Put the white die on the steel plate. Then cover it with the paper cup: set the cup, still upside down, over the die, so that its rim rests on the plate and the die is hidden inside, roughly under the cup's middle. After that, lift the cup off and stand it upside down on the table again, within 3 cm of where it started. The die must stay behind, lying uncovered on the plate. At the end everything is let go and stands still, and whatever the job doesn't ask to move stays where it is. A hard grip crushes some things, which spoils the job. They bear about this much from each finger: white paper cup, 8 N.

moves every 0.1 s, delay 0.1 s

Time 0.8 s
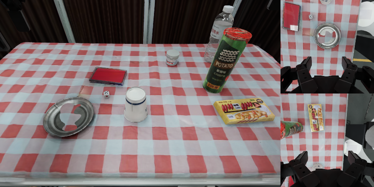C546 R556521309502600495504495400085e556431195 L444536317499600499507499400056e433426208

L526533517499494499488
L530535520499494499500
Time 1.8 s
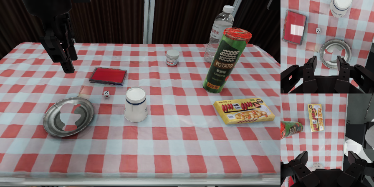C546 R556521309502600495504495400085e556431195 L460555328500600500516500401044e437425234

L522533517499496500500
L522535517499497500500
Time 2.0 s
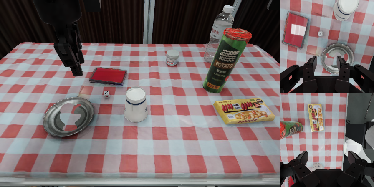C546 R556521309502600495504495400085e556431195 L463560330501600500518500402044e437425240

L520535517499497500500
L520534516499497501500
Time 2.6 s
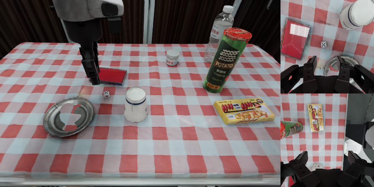C546 R556521309502600495504495400085e556431195 L470571335500600499520499402044e439429255

L507519507
L506518506
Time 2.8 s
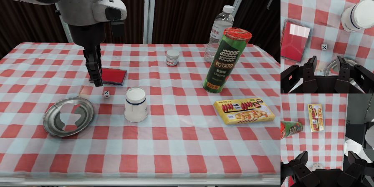C546 R556521309502600495504495400085e556431195 L471573335500600499520499402044e439430257

L505517505
L505516505
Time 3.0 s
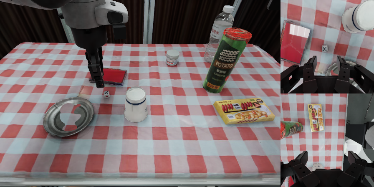C546 R556521309502600495504495400085e556431195 L471574336500600499520499402044e439431259

L505516505
L504514505
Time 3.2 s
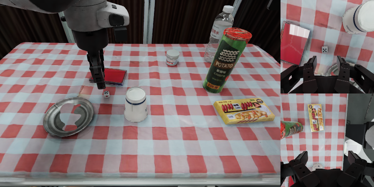C546 R556521309502600495504495400085e556431195 L472576336500600499520499402044e439432260

L503511504
L502509504
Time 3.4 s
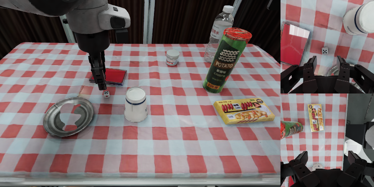C546 R556521309502600495504495400085e556431195 L472577336500600499520499402044e439432261

L501507503
L501506503
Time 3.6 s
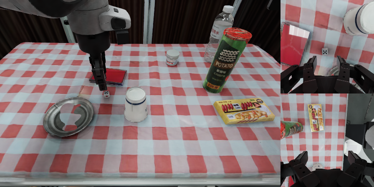C546 R556521309502600495504495400085e556431195 L472577336500600499520499402044e439432262

L501506503
L501506502
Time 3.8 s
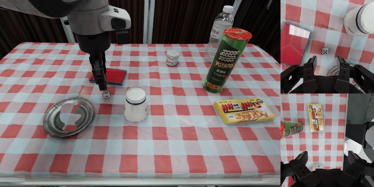C546 R556521309502600495504495400085e556431195 L472577337500600499521499402044e439433262

L501505502
L500503501
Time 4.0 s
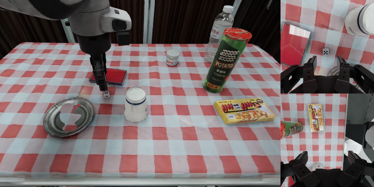C546 R556521309502600495504495400085e556431195 L472578337500600499521499402044e440433263

hold
hold
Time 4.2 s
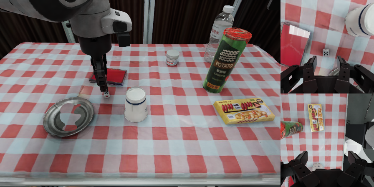C546 R556521309502600495504495400085e556431195 L472579337500600499521499402044e440433264

hold
hold
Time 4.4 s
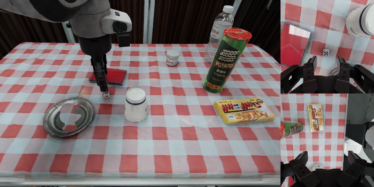C546 R556521309502600495504495400085e556431195 L472579337500600499521499402044e440434264

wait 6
L501507501
L502515502
L502517502
L502521501
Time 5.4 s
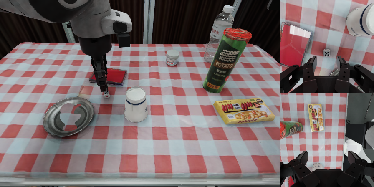C546 R556521309502600495504495400085e556431195 L472580337500600500521500402044e440434265

L502522501
L502521502
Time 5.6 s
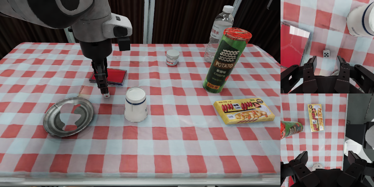C546 R556521309502600495504495400085e556431195 L472582337500600500521500402044e440435267

L502519503
L502517503
